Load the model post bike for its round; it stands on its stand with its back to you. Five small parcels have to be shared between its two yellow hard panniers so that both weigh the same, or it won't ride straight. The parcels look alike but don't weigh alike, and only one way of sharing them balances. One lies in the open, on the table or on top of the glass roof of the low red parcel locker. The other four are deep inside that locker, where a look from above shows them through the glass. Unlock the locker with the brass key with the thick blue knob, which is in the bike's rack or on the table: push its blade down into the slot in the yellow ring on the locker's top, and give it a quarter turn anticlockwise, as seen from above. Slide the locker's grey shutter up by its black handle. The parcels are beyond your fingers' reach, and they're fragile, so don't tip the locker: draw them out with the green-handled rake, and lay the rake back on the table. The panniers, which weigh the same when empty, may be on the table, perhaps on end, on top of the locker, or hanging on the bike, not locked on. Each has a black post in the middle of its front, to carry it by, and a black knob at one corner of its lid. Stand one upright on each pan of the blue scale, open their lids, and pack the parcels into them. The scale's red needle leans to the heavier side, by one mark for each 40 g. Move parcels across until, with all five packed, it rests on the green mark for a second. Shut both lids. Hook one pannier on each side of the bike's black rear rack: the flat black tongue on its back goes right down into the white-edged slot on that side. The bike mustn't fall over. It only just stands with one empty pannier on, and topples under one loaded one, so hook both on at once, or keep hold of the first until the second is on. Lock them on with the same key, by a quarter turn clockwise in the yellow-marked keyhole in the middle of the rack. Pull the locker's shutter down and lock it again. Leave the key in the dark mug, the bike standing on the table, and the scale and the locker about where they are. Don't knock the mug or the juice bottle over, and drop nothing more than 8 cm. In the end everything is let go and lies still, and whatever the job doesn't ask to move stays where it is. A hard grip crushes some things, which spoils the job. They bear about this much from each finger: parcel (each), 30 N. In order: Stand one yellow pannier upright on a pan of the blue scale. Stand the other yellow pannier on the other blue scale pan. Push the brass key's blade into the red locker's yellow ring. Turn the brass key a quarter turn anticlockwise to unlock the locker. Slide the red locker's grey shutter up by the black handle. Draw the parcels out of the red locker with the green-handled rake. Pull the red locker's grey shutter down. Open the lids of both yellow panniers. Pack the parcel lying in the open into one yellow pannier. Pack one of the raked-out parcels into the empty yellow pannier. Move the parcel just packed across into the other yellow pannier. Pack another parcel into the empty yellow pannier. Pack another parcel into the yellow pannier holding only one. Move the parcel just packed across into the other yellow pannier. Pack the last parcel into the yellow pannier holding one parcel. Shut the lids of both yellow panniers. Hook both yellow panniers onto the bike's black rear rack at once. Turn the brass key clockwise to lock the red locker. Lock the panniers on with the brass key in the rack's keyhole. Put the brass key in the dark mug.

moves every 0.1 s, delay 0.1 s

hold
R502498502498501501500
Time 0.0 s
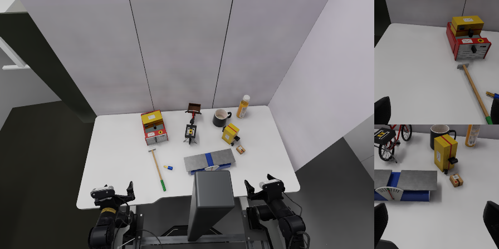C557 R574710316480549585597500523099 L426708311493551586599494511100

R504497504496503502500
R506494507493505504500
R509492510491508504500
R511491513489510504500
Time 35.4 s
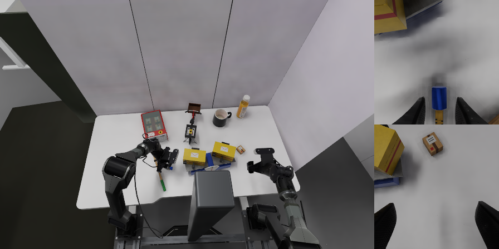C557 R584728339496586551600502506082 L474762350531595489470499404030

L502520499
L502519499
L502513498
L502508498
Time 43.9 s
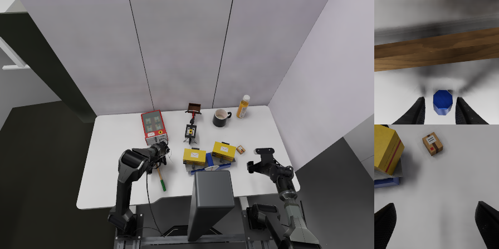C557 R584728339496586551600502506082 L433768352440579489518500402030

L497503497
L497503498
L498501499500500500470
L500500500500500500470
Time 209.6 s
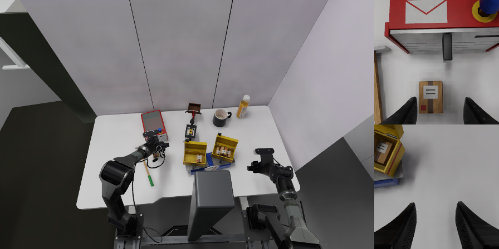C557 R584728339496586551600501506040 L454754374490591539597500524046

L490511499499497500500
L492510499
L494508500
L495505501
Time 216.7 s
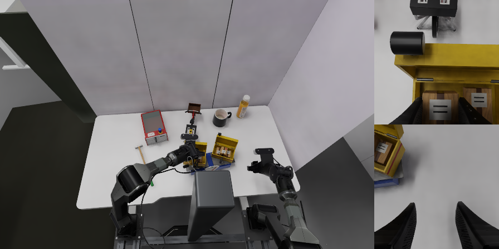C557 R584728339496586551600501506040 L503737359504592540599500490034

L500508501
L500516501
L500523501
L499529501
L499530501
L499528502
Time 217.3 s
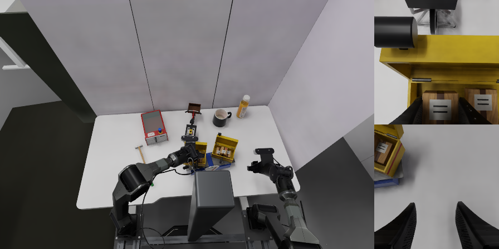C557 R584728339496586551600501506040 L503744359504592540599501489034

L499519502
L498512501
L498507501
L498505501
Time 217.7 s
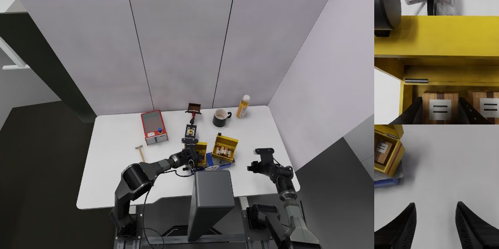C557 R584728339496586551600501506040 L503748359504592540599500489034

L498505501500500500514
L497505501500500500507
L497505501
L497504500
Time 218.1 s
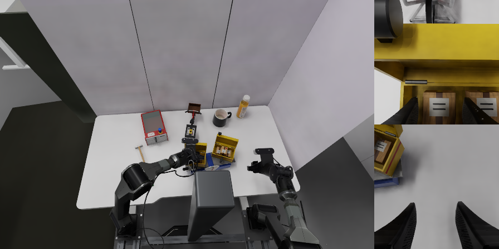C557 R584728339496586551600501506040 L503748359505591540599500488041

L498503500
L498502500
L498502500
L499491500
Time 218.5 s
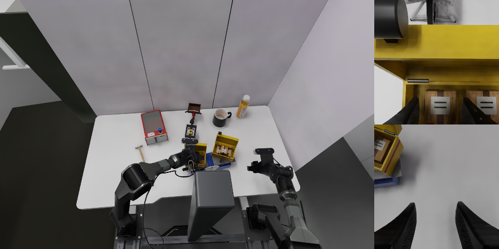C557 R584728339496586551600501506040 L503748359505591540599500489041

L499479500
L499472500
L500466499
L501473499
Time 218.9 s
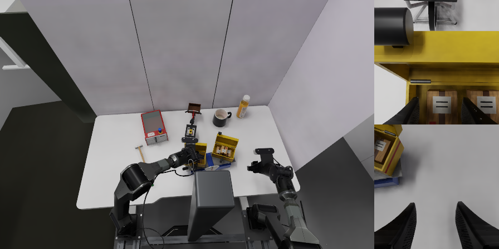C557 R584728339496586551600501506040 L503744359504592540599501489041

L501482500
L501488500
L501490500
L502490500
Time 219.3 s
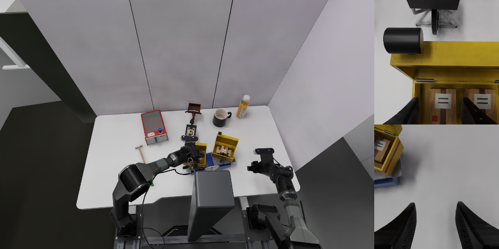C557 R584728339496586551600501506040 L502742359503592540599501489041

L502490500
L501491500
L500494500
L500498500
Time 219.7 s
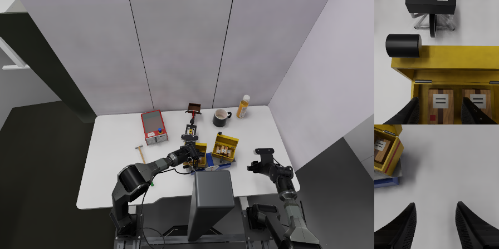C557 R584728339496586551600501506040 L503739359505591540599500489041

hold
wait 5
R490498511500503500500 L490494494
R479496521499505500500 L480488488501500500500
R482494521500506500500 L480489488
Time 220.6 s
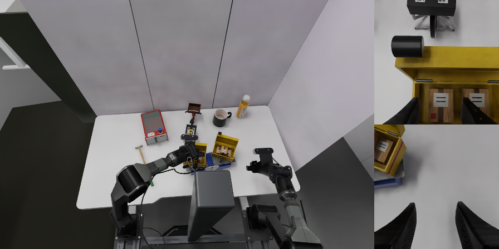C557 R580728341496586550600502505040 L501737358506591541599499489041

R482492525501508500500 L481486492502500501495
R479492528501508500500 L481482497502500502495
R473492533500509500500 L478476500503500502500
R481494525500507500500 L482483501502500502500
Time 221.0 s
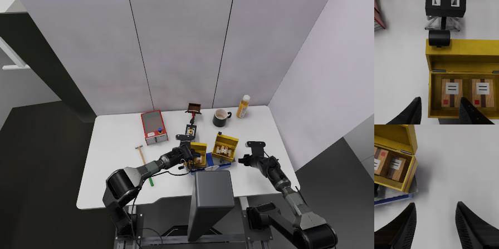C557 R573726349500586550600502497040 L497730356507590543599498489037

R481495524499507499500 L492487509502500502500
R479495524499508499500 L503488518
R473494529498509499500 L510484526502501501500
R481495522499507499500 L508491520
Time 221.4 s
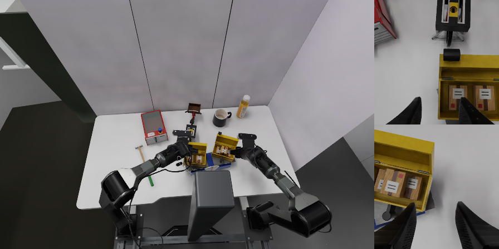C557 R564725358503587549599503489040 L496722361506589546599499489037

R482495522499507499495 L506498514
R479495524498507499495 L506501512
R474494529498509499500 L508501513500500502500
R481495521499507499500 L505502510
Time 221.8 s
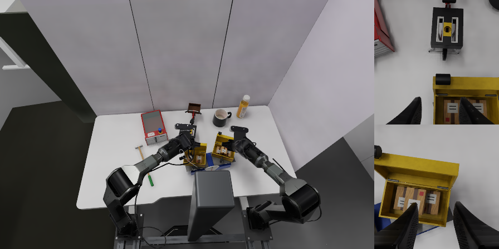C557 R556723366506588547598503481036 L498720366506588547599499489037

R483495519499507499500 L503505505
R484495519499506498500 L500506502
R484496520499506498500 L500507501
R486496517499505498500 L500506501
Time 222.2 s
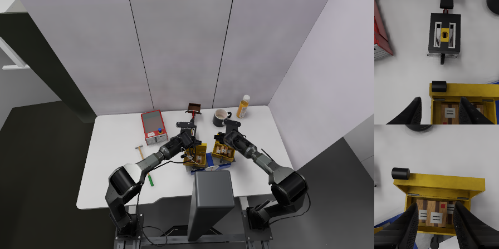C557 R549722372509588546597503475036 L499719367506588547599499489037

R489497514499505498500 L500506502
R495498508499503498500 L500505502
R496498507499503498500 L500503501
R497498506499503498500
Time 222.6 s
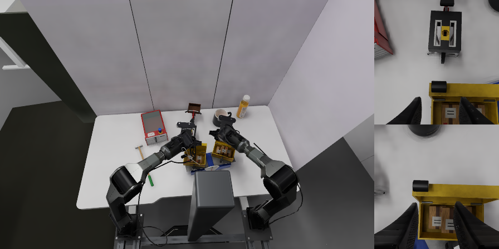C557 R545721375511589544596502472036 L499721367505589546599500489037

R496498507
R496498506
R496498506500502499500
R496498506
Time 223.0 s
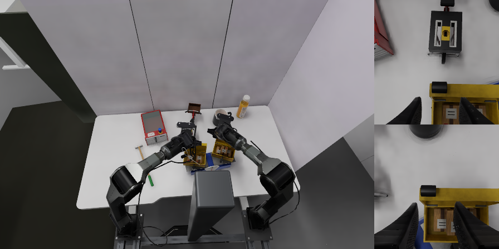C557 R543721378512589544595502470036 L499721367505589546599500489037

R497498505499502499500
R499499503
hold
hold
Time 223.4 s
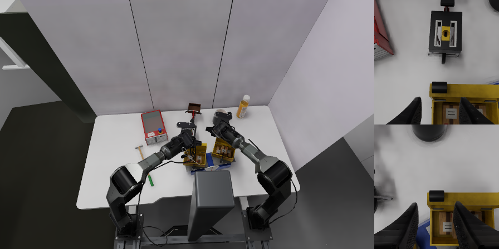C557 R542720379512589544595502469036 L499721367505589546599500489037

hold
hold
hold
hold
